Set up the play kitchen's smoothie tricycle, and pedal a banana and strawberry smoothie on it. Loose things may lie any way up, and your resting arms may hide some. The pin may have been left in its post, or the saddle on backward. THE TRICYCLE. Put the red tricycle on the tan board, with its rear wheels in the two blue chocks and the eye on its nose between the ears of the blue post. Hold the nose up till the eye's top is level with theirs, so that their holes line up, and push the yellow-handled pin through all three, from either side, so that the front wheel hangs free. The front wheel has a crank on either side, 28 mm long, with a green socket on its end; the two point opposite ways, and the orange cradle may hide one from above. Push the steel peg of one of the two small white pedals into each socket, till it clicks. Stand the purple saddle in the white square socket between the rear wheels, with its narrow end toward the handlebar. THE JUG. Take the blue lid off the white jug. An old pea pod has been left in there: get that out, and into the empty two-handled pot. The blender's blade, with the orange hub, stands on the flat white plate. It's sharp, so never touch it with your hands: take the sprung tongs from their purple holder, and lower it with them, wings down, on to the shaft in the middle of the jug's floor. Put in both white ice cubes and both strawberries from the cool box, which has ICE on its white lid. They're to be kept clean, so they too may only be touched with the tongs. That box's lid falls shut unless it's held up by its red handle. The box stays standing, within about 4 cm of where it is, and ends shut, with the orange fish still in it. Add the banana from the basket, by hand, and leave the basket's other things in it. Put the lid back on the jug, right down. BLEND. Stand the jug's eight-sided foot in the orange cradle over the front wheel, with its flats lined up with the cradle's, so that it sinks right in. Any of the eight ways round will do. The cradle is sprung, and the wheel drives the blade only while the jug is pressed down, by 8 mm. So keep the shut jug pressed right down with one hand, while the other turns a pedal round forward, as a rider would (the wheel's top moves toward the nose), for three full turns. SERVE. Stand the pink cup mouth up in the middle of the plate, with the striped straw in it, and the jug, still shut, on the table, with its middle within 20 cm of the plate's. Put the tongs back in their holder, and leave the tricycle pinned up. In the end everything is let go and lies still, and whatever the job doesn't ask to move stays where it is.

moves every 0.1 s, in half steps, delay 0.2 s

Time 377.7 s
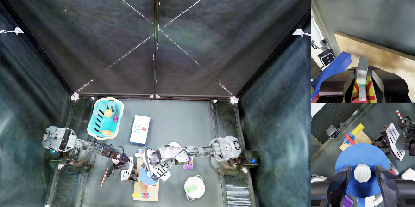C564 R497740272475594477430499572041 L478798272540577450490449414014

R497530508503500494500 L507464548501494497490
R499530507505498493500 L506456533
R499530507505500493500 L508448523
R497530508505500493500 L506448508
R499530507505500493500 L503446496
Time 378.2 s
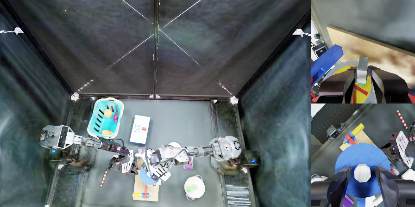C564 R497740272475594477430499572041 L479794281541577452493449414014

R499530507503500492500 L503450485
R499530507503500492500 L503454476
R499530507503500492500 L503464467
R499528507503498494500 L503472462
R497528508503500494500 L503484458
